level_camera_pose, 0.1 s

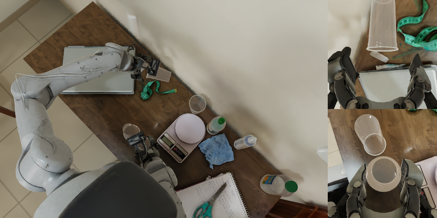R -87 1124 125, -32 70 64, 89 0 45, 58. L -83 1156 469, 49 86 16, -28 32 -90, 96. Camera 1251, 0 97 24, 100 0 0
R478781281468570564589500545058 L479789367549586516472532410096

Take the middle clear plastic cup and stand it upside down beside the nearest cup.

R478786281468570563589500545040 L479793369548587512471529409098
